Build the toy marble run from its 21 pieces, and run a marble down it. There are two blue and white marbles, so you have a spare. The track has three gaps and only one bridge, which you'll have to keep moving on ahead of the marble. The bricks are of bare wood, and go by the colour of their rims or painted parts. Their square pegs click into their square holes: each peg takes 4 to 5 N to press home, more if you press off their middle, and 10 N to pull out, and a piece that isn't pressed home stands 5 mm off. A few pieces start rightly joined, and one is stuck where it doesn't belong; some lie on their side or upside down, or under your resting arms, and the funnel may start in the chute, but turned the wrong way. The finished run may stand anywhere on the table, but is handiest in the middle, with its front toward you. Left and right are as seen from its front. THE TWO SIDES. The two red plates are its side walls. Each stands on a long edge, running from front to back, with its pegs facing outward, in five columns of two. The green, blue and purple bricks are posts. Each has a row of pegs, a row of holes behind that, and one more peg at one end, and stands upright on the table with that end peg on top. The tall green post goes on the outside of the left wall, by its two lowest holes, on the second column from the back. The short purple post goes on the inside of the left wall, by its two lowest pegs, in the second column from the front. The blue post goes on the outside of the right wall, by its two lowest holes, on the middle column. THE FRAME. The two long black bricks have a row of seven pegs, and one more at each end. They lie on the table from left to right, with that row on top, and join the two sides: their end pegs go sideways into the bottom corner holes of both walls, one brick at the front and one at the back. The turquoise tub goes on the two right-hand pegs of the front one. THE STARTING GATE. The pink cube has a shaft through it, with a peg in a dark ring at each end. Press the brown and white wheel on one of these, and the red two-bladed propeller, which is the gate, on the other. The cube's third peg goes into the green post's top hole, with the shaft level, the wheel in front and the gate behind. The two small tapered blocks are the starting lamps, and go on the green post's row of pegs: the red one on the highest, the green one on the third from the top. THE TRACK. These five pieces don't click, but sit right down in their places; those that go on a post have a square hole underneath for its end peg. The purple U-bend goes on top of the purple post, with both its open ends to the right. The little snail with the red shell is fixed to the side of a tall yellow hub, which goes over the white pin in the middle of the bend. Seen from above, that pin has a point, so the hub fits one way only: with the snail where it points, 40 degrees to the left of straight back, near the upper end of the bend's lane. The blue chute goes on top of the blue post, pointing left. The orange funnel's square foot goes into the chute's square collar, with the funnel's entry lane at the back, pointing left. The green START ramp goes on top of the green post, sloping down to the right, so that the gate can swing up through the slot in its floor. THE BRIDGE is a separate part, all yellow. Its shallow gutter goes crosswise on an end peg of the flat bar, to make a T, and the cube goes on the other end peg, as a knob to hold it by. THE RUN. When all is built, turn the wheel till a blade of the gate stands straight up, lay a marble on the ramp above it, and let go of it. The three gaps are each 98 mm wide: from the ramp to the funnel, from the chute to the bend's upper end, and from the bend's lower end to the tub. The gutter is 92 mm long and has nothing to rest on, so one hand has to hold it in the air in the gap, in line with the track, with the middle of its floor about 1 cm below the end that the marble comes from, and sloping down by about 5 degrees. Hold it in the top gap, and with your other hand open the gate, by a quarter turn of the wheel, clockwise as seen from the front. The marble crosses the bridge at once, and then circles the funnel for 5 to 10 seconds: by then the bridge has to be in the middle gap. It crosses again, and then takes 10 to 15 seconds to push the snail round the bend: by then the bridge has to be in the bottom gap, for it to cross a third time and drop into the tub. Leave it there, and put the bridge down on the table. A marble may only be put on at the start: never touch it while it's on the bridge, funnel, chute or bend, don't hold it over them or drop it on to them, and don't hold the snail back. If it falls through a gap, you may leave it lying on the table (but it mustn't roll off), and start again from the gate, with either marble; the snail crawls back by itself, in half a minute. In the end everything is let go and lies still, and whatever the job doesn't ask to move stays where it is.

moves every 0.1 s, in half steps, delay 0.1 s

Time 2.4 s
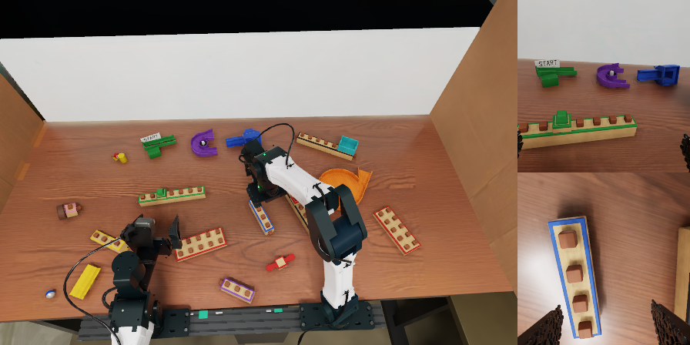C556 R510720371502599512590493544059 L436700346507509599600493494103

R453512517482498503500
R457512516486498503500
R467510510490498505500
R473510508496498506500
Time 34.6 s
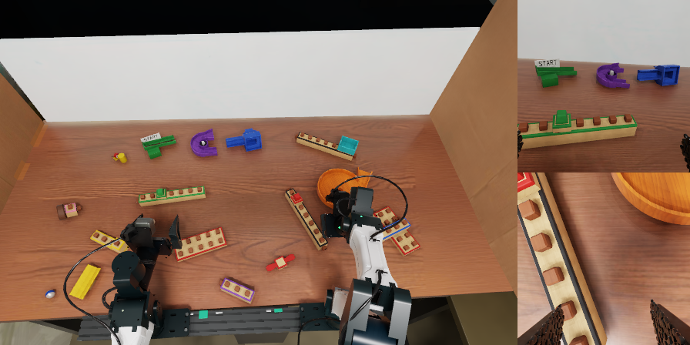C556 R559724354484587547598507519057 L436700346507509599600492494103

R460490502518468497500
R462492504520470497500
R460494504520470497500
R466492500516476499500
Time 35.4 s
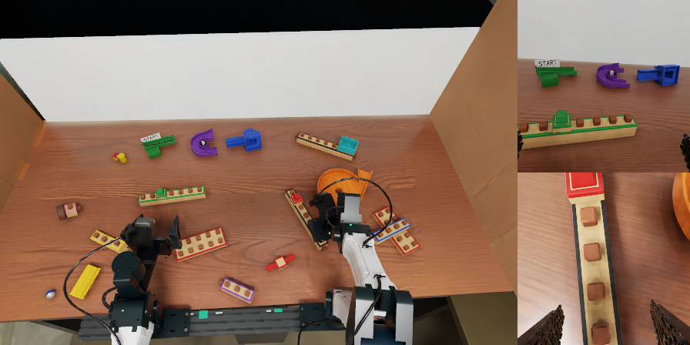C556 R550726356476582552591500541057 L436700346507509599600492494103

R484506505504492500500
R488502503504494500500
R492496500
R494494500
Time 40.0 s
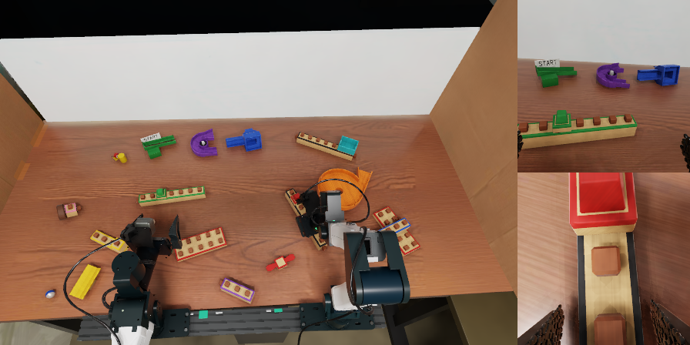C556 R542739366472580554589500546057 L436700346507509599600492494103

R508504498
R506504498
R506504498
R506506500
R508506500
R508506498
R508504498
R506504498
R506504498
R506504500500502498460
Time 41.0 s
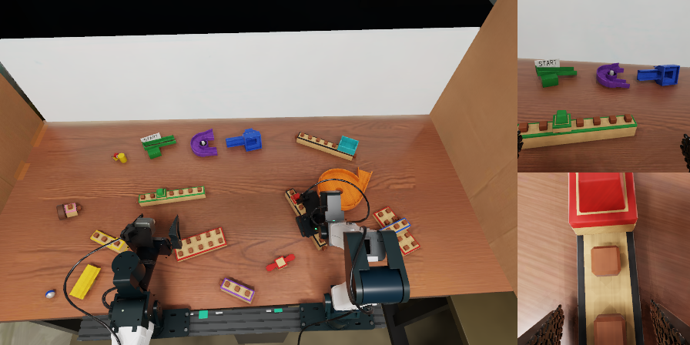C556 R542739366472580553589500546057 L436700346507509599600492494103

R508504500500502498460
R508504498498502498465
R508504498498502498470
R506504498498502498470
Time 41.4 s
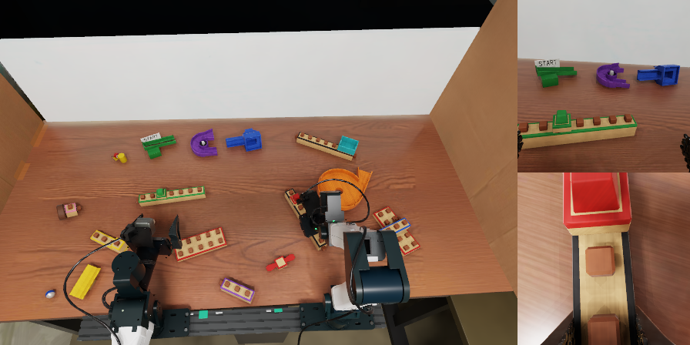C556 R543739366472580554589500546032 L436700346507509599600492494103

R506504498498502498470
R506504498
R508504498
R508504500
R508504498
R508504498
R508504500
R508504498
R508504498
R508504500
R508504498
R508504498
R506504498
R506504498
R508494498
R508486498
R508472500
R508462504
R502452502504492498490
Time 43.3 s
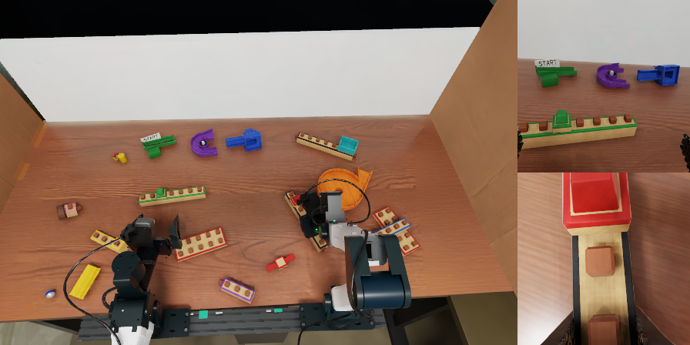C556 R543738364472581551589501546032 L436700346507509599600492494103

R498444498508480498490
R492448494510466499490
R486452493514458501490
R482458493518450503490
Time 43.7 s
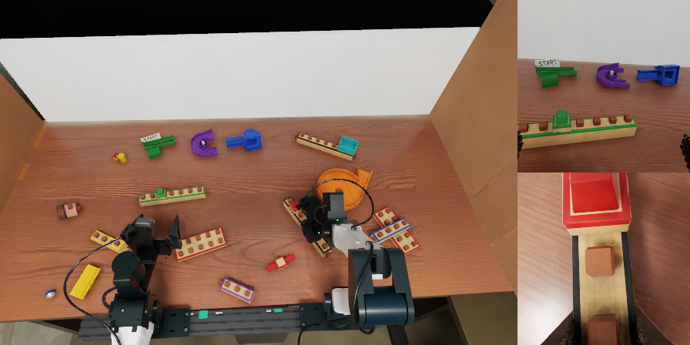C556 R542736357469585543584503554032 L436700346507509599600492494103

R481462489518448505490
R479466487518446505490
R477468485518444505490
R477470485520444507490
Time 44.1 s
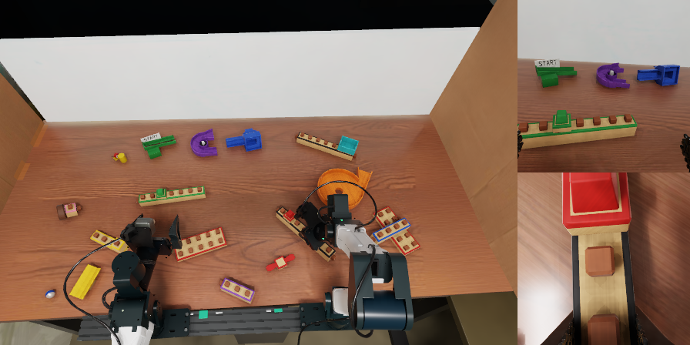C556 R540736350459585534569505572032 L436700346507509599600492494103

R479474489522446507490
R484474501520460507490
R488484507518472507490
R491494512514482509490
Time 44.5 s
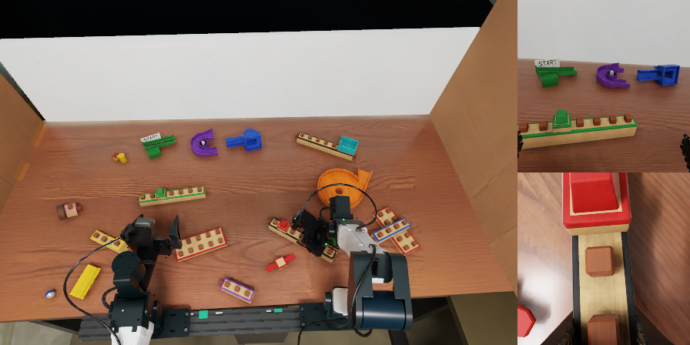C556 R538736345451583526550503586032 L436700346507509599600492494103

R495500512510486509490
R496504504506490506490
R496502502504492506490
R496502502504496506490
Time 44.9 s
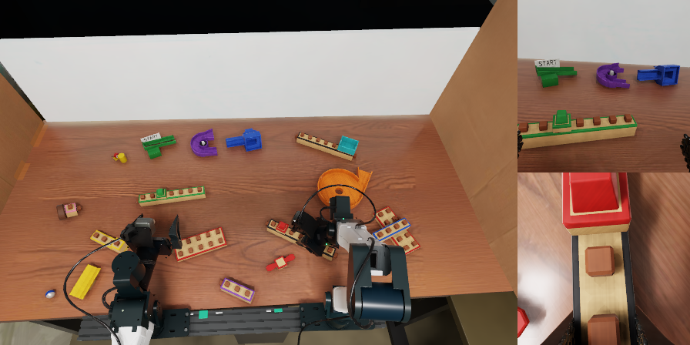C556 R537738346449582525544500590032 L436700346507509599600492494103

R496508502502498506490
R496510500502498508490
R498510498500498506490
R500508494
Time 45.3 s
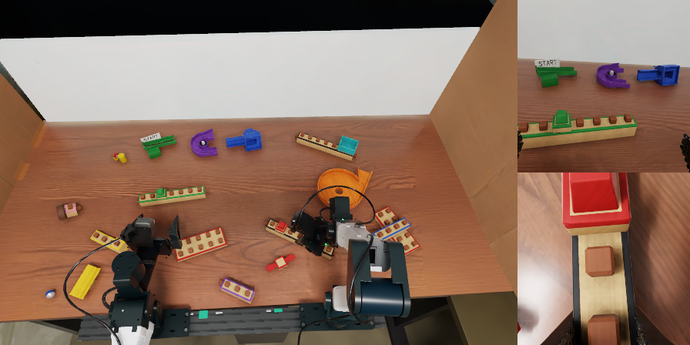C556 R537739347447580526543499590032 L436700346507509599600492494103

R502506494
R502506494
R502506494
R502506494
R504506494
R504506494
R504504494
R504504494
R504504494
R504504494
R504504494
R504504494
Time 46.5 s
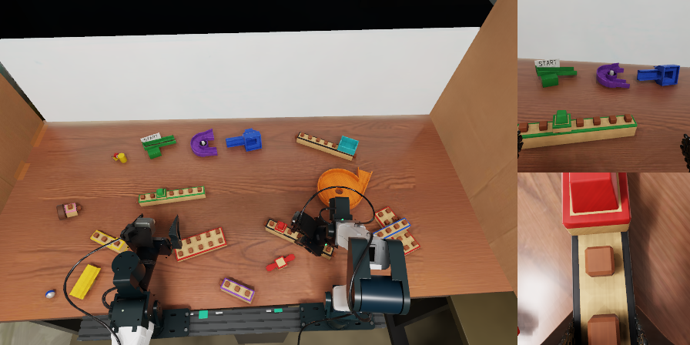C556 R536739347446580526542499591032 L436700346507509599600492494103

R502504494
R502504496
R502504496
R502506496
R502506496 L508502502494498496500
R502506496 L518506503488496491500
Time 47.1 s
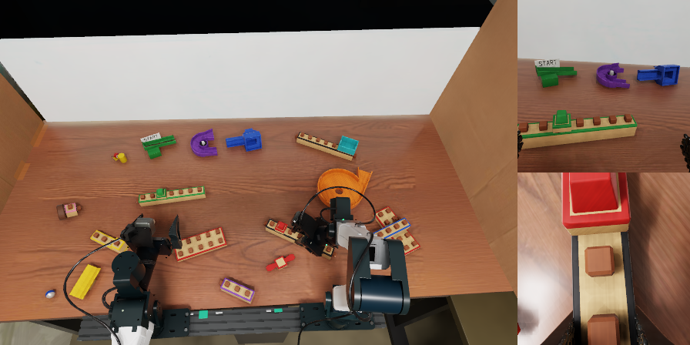C556 R536739347445579526542499591032 L436700346507509599599492493103

R502506496 L526506505481490487500
R502506496 L522498507477482485500
R502504496 L520496509471474480500
R502506496 L519498511467468478500
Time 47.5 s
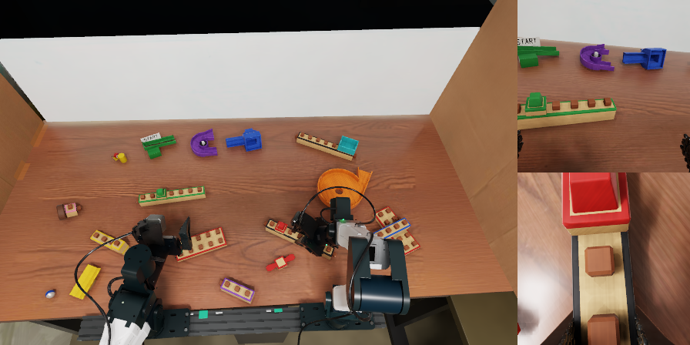C556 R536739347445579526542499591032 L444703347512522597599486491103

R502506496 L525498511465466476500
R502506496 L529494514465464474500
R502504496 L535492516468462472500
R502506496 L543490518470462470500
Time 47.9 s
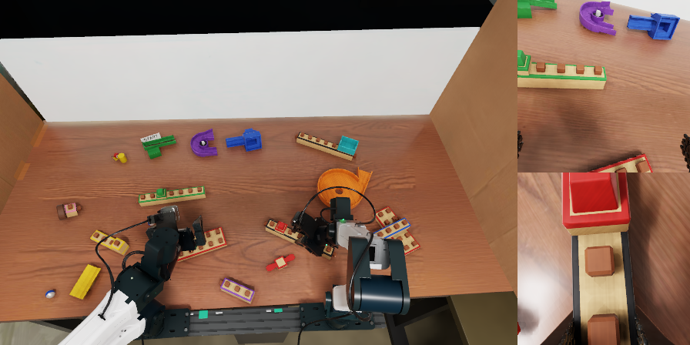C556 R536739347445579526542499591032 L452706348506546589597478504103

R502506496 L549490519470464470460
R502504496 L553490517470466468460
R502504496 L557492517470468468474
R502506496 L561496518470470468491
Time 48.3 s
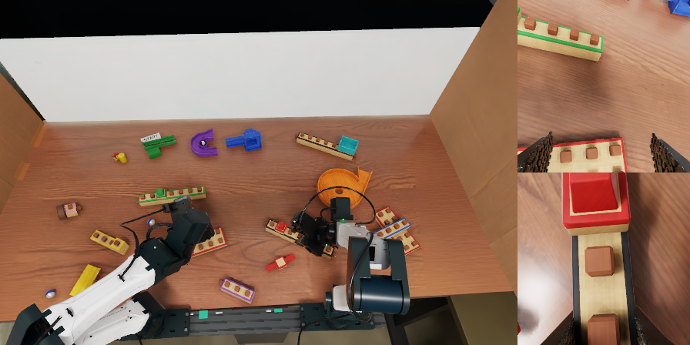C556 R536739347445579526542499591032 L461708349499566576593473524061

R502506496 L569498516468472466500
R502504496 L573502512466476466500
R502504496 L576504510464478466500
R502504496 L578506506464478466500
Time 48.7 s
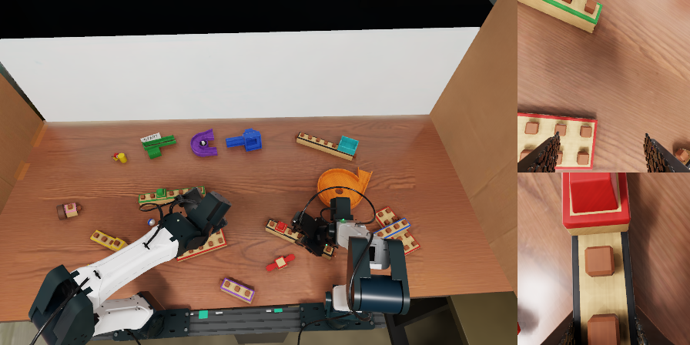C556 R536739347445579526542499591032 L470709352498580561585470542055

R502504496 L578508506462478466500
R502504496 L578510504460480468500
R502504496 L578510504460480468500
R502504496 L578510504458480468500
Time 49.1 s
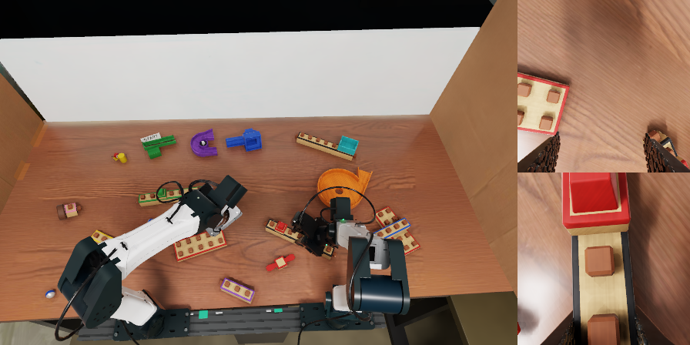C556 R536739347445579526542499591032 L481711353504590543576469557055

R502504496 L576510504458480470500
R502504498 L574510506456478469500
R502504498 L572510506456478469500
R502504496 L572510506456478469500
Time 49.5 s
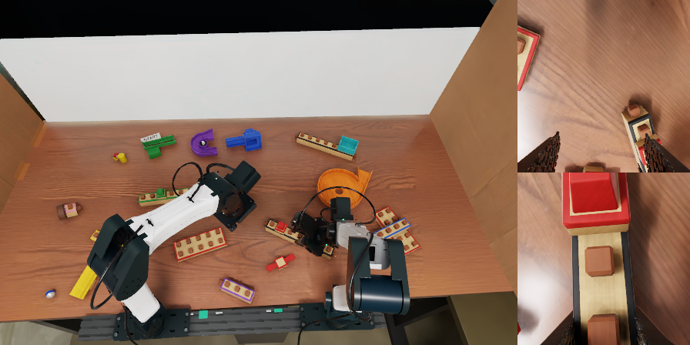C556 R536739347445579526542499591032 L493713354514596522566474570055

R502504496 L572510504456478471500
R502504498 L572510504456478471500
R502504498 L574510504454478471500
R502504498 L570512502454480471500
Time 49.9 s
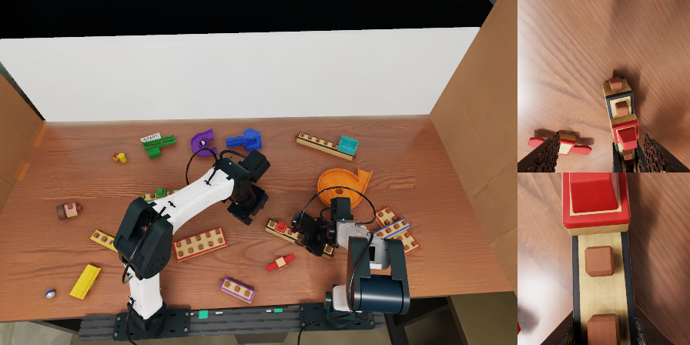C556 R536739347445579526542499591032 L504715356525597504556483581055

R502504498 L550508501465484478500
R502504496 L542510496471486482500
R502504496 L538508498473488484500
R500504498 L538512500475488487500
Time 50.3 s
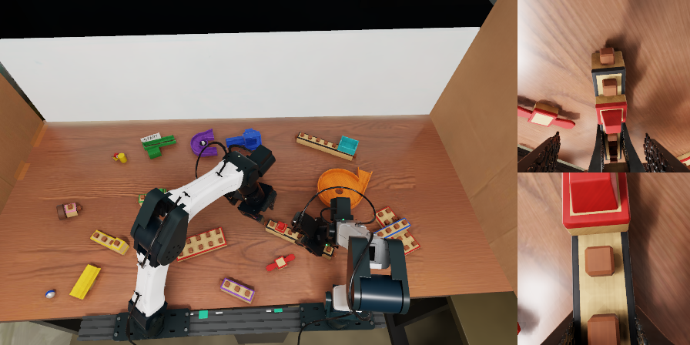C556 R536739347445579526542500591032 L512717357535593490549491587055

R502504498 L530514498477490489500
R502504496 L522514497482492493500
R500504496 L518514497488494495500
R502504496 L514516499492496496500
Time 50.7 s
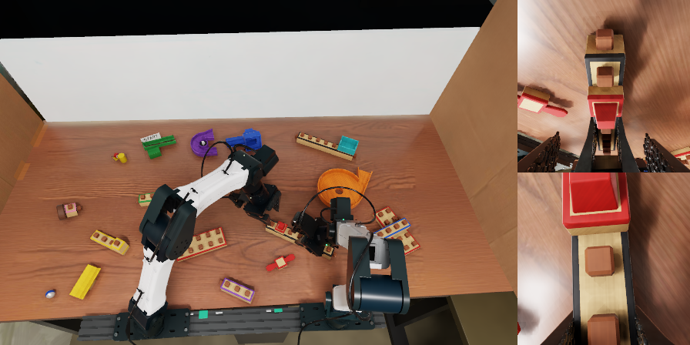C556 R536739347445579526542500591032 L516719357539591484545497589055

R502504496 L514518497492498498500
R500504498 L514522495494498498500
R502504498 L510524495494498500500
R502504496 L506520494494498500500
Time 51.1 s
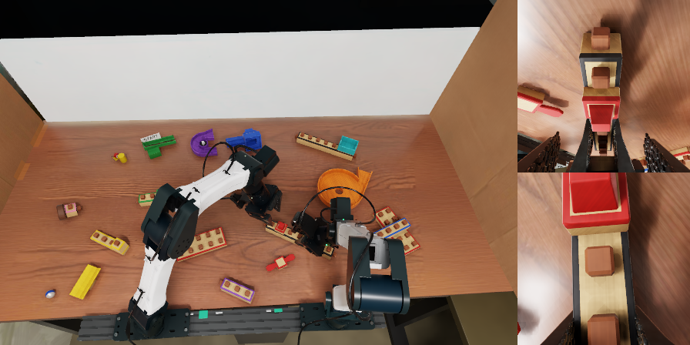C556 R536739347445579526542500591032 L517720357541590484544496590055

R502504496 L503520490492498502500
R502504498 L503520488492498502500
R502504498 L503520488492500502500
R502504496 L501520488492500502500
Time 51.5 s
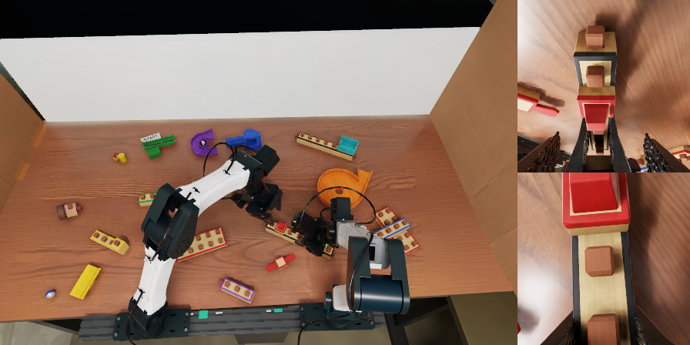C556 R536739347445579526542500591032 L517720358541590484543496590055

R500504496 L501520488492500502500
R502504496 L501520488492500502500
R502504496 L501520488492500502500
R500504496 L501520488492500502500
R502504498 L501518490492500502500
R502504496 L502510492
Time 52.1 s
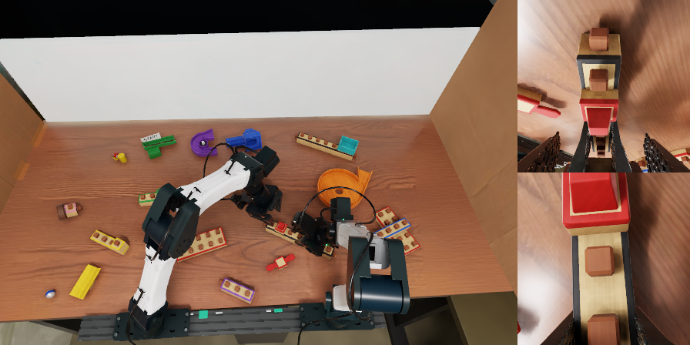C556 R536739347445579526542500591032 L517722357541590483543498590055

R500504496 L502504494
R500504498 L502500496
R502504496
R500504496
R500504496
R502504496
R502504496
R500504496
R502504498 L504506496
R502504496 L508514494
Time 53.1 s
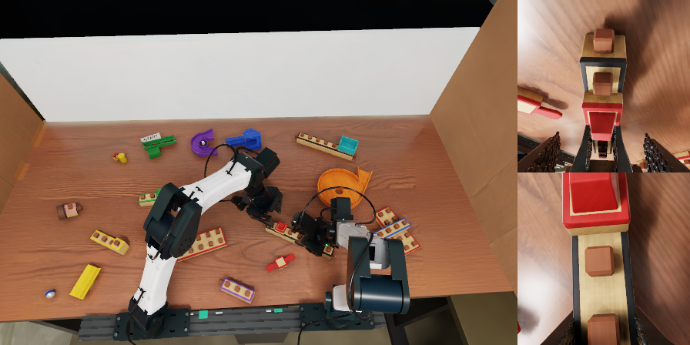C556 R536739347445579526542500591032 L518723357541589481543499590055

R500504496 L514526493
R500504498 L519536491
R502504496 L517538489
R502504496 L515536489500498502500
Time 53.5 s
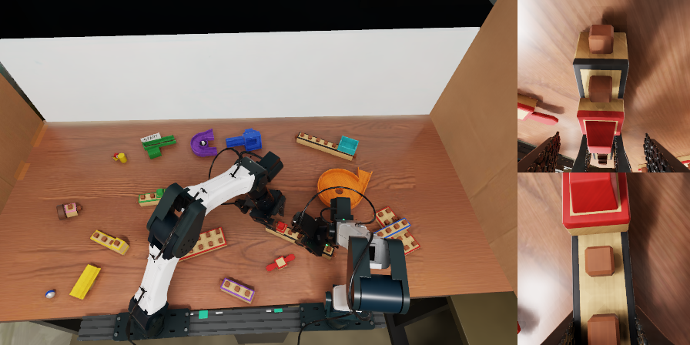C556 R536739347445579526542500591032 L520727355541589481544499590055

R500504496 L510528493
R500504498 L508522496
R502504496 L504516500
R502504496 L502512502
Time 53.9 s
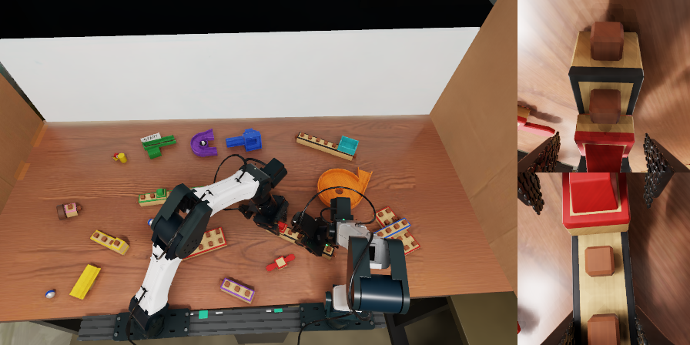C556 R536739347445579526542500591032 L523731354541589481543500590055

R500504496 L498508502
R502504498 L498504504
R502504496 L498504504
R500504496 L498502504
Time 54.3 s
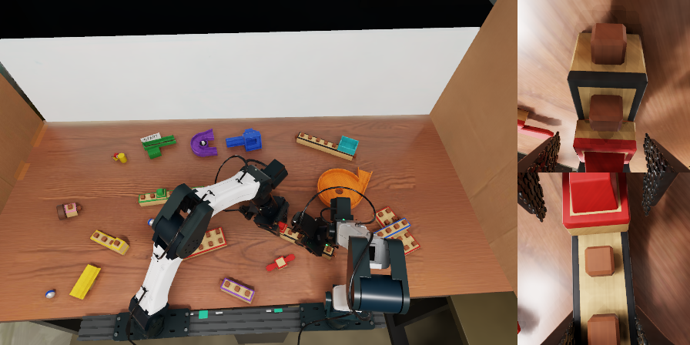C556 R536739347445579526542500591032 L523732354541589481543500590055

R500504498 L498504504
R502504496 L498504504
R502504496 L498504504
R500504496 L498504504
R502504498 L498504504
R502504496 L498502504
R502504496 L498502504
R500504498 L498502504
R500504498 L498502502
R502504496 L498502504504500500460
R502504496 L498502502502500500460
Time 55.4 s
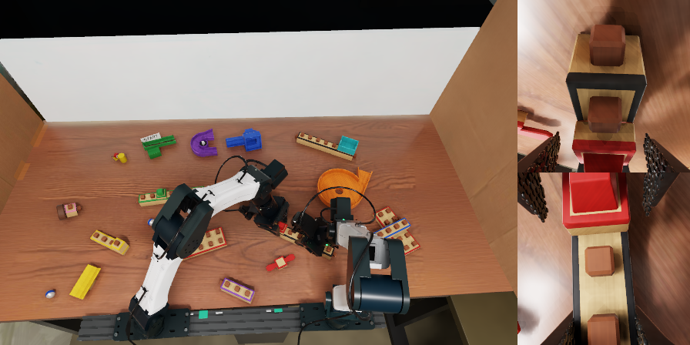C556 R536739347445579526542500591032 L523732354541589481543499590044

R500504496 L498500502502500502468
R500504498 L496500500502500502470
R502504496 L498498502502500502470
R502504496 L496500502502500502470
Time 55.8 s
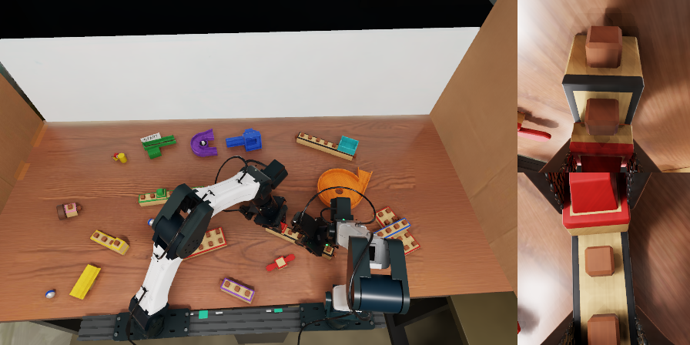C556 R536739347445579526542500591032 L523732354541589481543499590031

R500504496 L496500502
R500504498 L496500500
R502504496 L496500500
R502504496
R500504496
R500504498
R502504496
R502504496
R500504498
R500504498
R500504496
R500504496
R502504496
R509518484490502493490 L502494502500500498490
R516532473485504489490 L506490502500500496490
R526550457475506481490 L516474505503502490490
R533566442467508474490 L525458509505502484490
R542580428460510468490 L537438514507502474490
R549590419454512461490 L549416519510504469490
R549590421456512461490 L555406519510504465490
R549588421458510460490 L561396522512504461490
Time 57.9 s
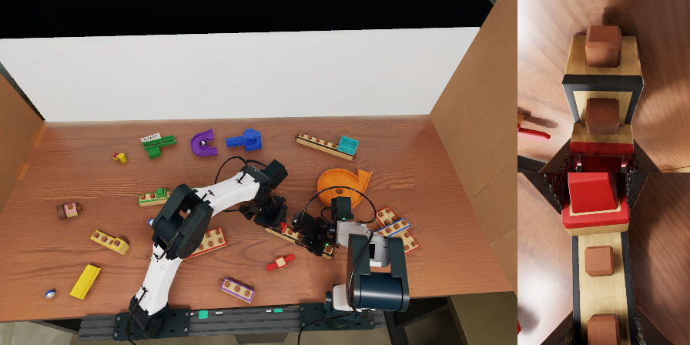C556 R536739347444579525542501591032 L523732354542589482542499591031

R542578430462510464490 L559398521512504461490
R538568438468508468490 L559398519512504461490
R528546460479506477490 L543404515508504472490
R517524481491504485490 L526412507505502482490
R511514491497502490490 L512418505502502492490
R504502502502502494490 L500424504502500498490
R508510498500504492490 L506428508504502494490
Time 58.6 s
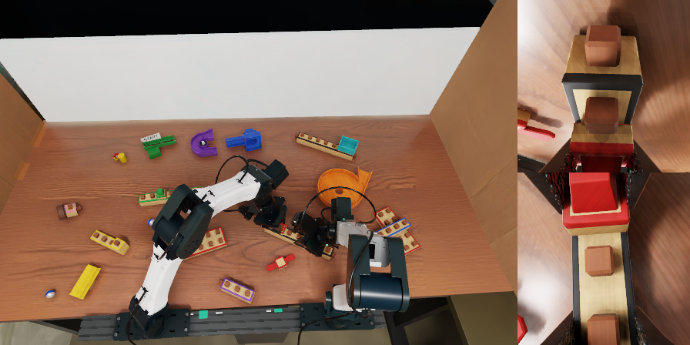C556 R535738346441577524541502591032 L522731353538590481541502591031

R516516499497504486490 L513434511507504488490
R520518499497506484490 L515436513507504486490
R520520501497506482490 L517438513507504484490
R520520501497506482490 L517438513507504484490
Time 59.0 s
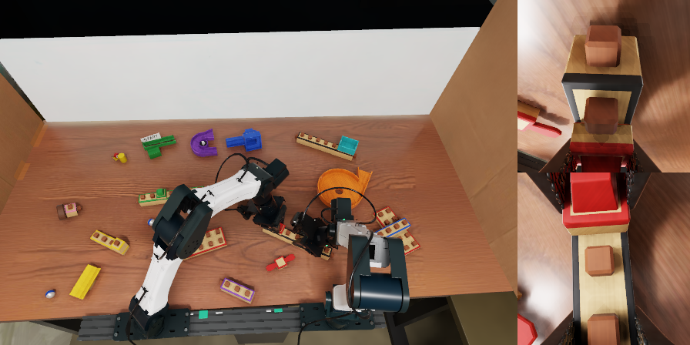C556 R534738346439575524540503592032 L521730353536591480541504591031

R522520501497506482490 L517438513507504484490
R522520501497506482490 L517438513507504484490
R522520501497506482490 L517438513507504484490
R522520501497506482490 L517438513507504484490
R522520501497506482490 L517438513507504484490
R524522501497506480490 L519442515507504484490
R526524501497506478490 L521446513507504482490
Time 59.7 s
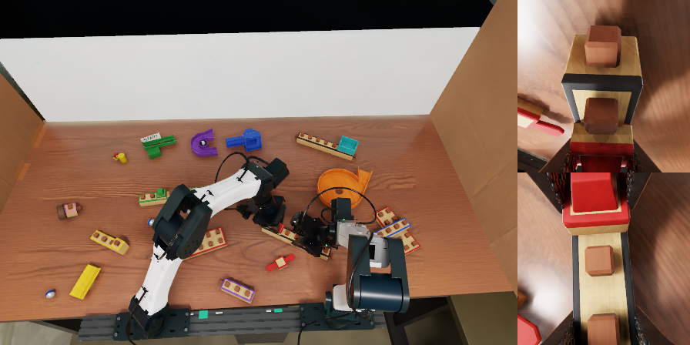C556 R533737346437574524540504592032 L520729352534592480541505591031

R528526502497506476490 L523450511507506480490
R530526500497506474490 L525452509507506480490
R530526500497506474490 L526452507507506480490
R530526500497506474490 L526452507507506480490
R530526502497506474490 L525452509507506480490
R530526502497506474490 L524452509507506480490
R530526502497506474490 L524452509507506480490
R530526502497506474490 L525452509507506480490
R530526502497506474490 L526452507507506480490
R530526502497506474490 L525452509507506480490
R500500500500500500490 L500500500500500500490
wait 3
R502514500499500486490 L498516502501500488490
R504524500499500474490 L496532504499500476490
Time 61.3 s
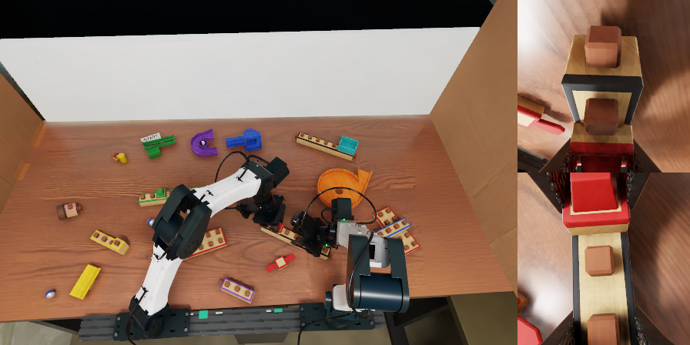C556 R533737346436573524540505592032 L520729353534592480541505591031

R517546477486504465490 L496524500497500476490
R531564454474508460490 L498508498495500482490
R546582433462512458490 L508482504499500484490
R561604411451516449490 L513462511503500480490
